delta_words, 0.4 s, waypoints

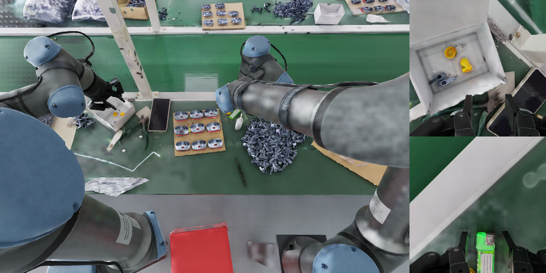R 149 740 511, -1 100 0, 74 1 -67, 40. L -338 641 458, 18 96 20, 74 -26 62, 38. Camera 759, -1 90 44, 100 1 0

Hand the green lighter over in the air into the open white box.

R down 5 near 1 tipaway 0 close 40 L right 107 up 59 near 27 tipaway 5 cw 19 tipright 15 open 1
